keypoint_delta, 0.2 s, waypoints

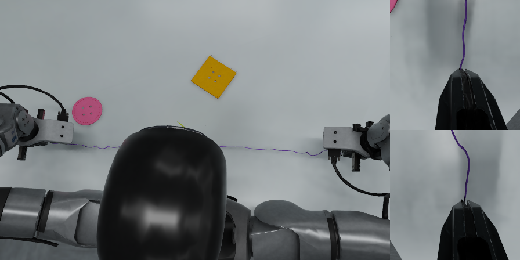R 357 663 134, -1 100 -1, 18 1 98, 0. L -367 674 165, -11 99 0, 2 0 -100, 0. Camera 728, 0 96 28, 100 0 0

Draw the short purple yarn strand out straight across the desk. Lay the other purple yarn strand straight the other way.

R514525499503500506501500498 L484520496502500502502500494
